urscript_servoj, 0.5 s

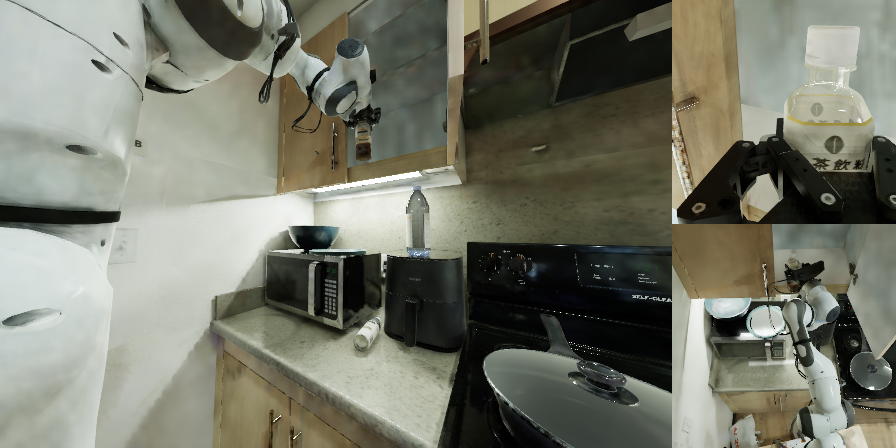R joints -14 4 11 -76 48 159 131, 750 -28 796, 97 22 -8, 23 -97 4, 57. Camera -29 -287 359, 90 44 6, 44 -90 1
servoj([-0.2382, 0.0674, 0.1946, -1.3335, 0.8399, 2.7742, 2.2853])
rq_move(90)

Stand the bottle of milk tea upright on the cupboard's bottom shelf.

servoj([-0.2013, 0.3406, 0.1873, -0.9786, 0.7006, 2.7505, 2.4214])
rq_move(200)
